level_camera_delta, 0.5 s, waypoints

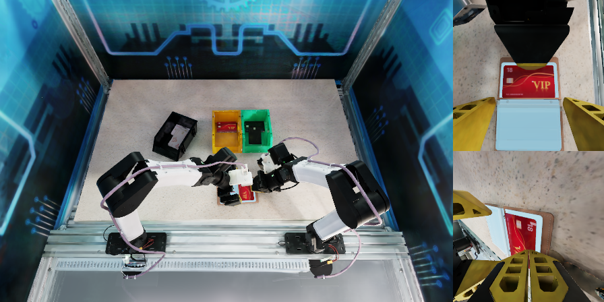R 107 923 369, -62 79 -3, 78 62 7, 0. L 47 908 367, 57 82 4, 7 0 -100, 91. Camera 942, 0 87 50, 100 -1 0

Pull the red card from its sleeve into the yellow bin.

R510515498498500496500 L507506504501499499501
